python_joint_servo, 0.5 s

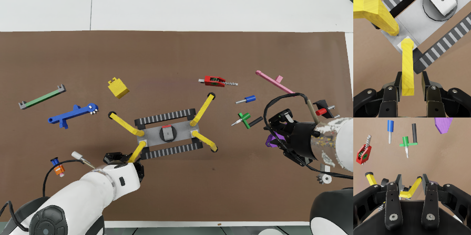R joints 1 -18 11 -128 9 118 75, 472 -265 249, 11 10 -99, -90 -42 -14, 41. L joints -12 -20 -28 -152 -20 151 10, 392 145 111, 23 -18 -96, -50 -86 4, 31. Camera 462 0 748, 11 0 -99, 0 -100 0
right.servo_j([0.025, -0.323, 0.192, -2.241, 0.164, 2.051, 1.302])
right.gripper.move(0.041)
left.servo_j([-0.212, -0.353, -0.488, -2.656, -0.346, 2.633, 0.173])
left.gripper.move(0.031)

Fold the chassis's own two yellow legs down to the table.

right.servo_j([0.054, -0.343, 0.377, -2.318, -0.012, 2.201, 1.450])
right.gripper.move(0.040)
left.servo_j([-0.223, -0.515, -0.437, -2.635, -0.359, 2.449, 0.147])
